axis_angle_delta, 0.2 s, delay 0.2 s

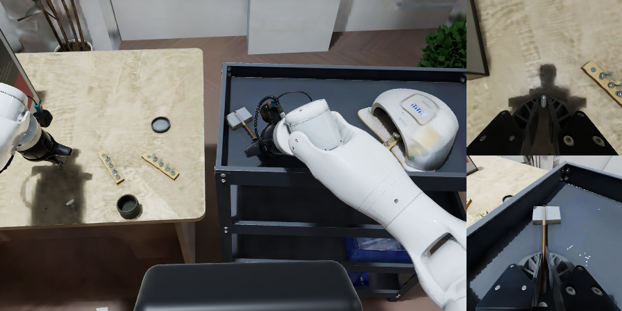R 569 -62 89, 52 32 -79, 52 -85 0, 4. L 554 426 31, 23 -4 -97, -18 -98 0, 7. Camera 4 12 832, 58 -2 -82, -2 -100 1

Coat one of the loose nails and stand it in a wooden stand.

right position: -3.7 4.4 5.9; rotation: 0.45 0.80 -0.39 11.1; gripper: 0.0
left position: -1.7 -5.6 5.3; rotation: -0.03 0.24 0.97 11.4; gripper: 0.1
